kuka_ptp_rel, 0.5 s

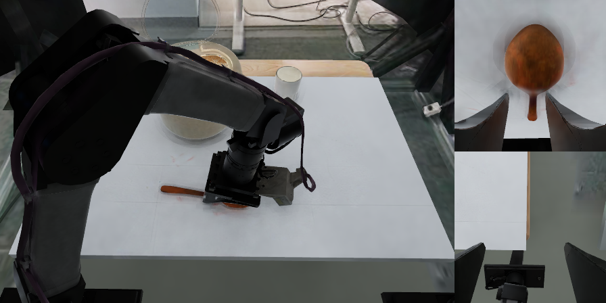R joints -10 85 111 -87 -5 -10, 275 -350 321, 50 0 -87, 2 -100 1, 87. L joints -52 116 76 -55 -7 47, 230 93 12, 3 16 -99, -99 15 -1, 40. Camera -102 63 563, 62 0 -79, 1 -100 1

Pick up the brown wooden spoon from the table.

L: PTP_REL {A1 0.04, A2 0.08, A3 0.15, A4 -0.05, A5 -0.03, A6 0.04}
L: GRIP(39.7)
